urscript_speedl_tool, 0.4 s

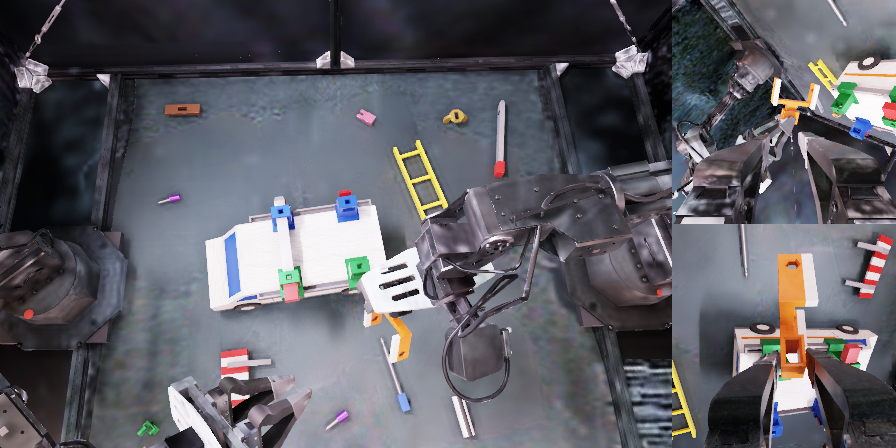R 77 596 113, -24 95 -18, -91 -29 -31, 16. L -39 549 6, 77 50 39, -63 59 50, 25. Camera 822, 1 94 34, 100 -1 0

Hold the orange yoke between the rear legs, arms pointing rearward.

speedl(in_tool([-0.005, 0.094, -0.018, -0.16, 0.25, -0.18]), a=5) # right
rq_move(255) # right
speedl(in_tool([0.002, -0.001, 0.002, 0.02, 0.00, 0.01]), a=5) # left
rq_move(165) # left
